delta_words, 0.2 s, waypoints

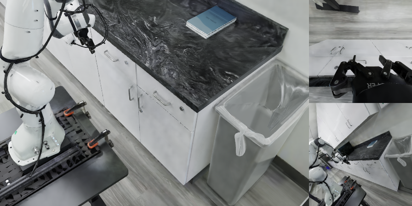R -343 1054 1274, 13 99 11, -65 0 76, 87. Camera 1008, 0 76 65, 100 0 0

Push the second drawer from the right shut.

done
